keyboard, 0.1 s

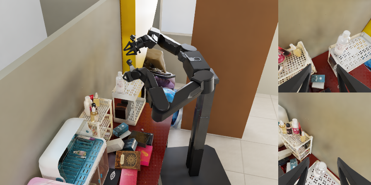R -93 804 1696, -87 42 -25, -38 -23 90, 51. L -87 902 1512, -62 52 59, 69 2 72, 46. Camera 1459, 0 56 83, 100 0 0

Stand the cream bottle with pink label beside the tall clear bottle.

R> a5 f4 s6 L> d2 r2 s8 q1
